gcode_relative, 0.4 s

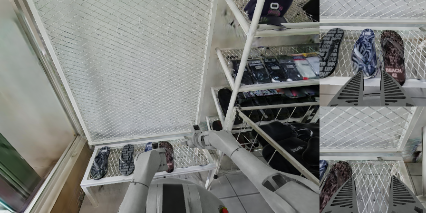R 546 -135 111, 65 15 -74, 22 -98 -1, 101. L 392 93 82, 54 10 -84, 19 -98 0, 48. Base. Camera -127 24 814, 86 5 -51, 4 -100 -4

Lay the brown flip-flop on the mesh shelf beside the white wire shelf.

T1 G91 G1 X0.0 Y0.0 Z0.0 A0.0 B0.0 C0.0 S101.6
T2 G91 G1 X0.0 Y0.0 Z0.0 A0.0 B0.0 C0.0 S48.4
M100 (base) 2.1 -18.7 -2.2
